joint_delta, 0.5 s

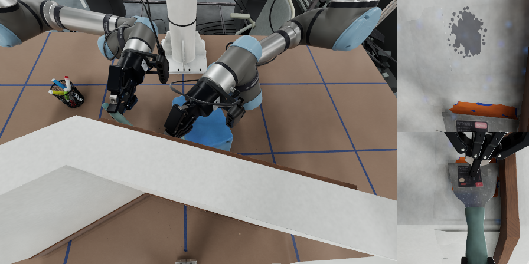R joints 21 -60 102 -68 15 -21, 582 -161 350, 98 -17 1, -1 0 100, 26. L joints -38 -140 -72 -168 -80 -119, 668 -47 350, 69 -69 -21, 15 -15 98, 1. Camera 803 9 703, -41 7 -91, 6 100 5

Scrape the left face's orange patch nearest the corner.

R498445542511499503474 L523468516513521508501
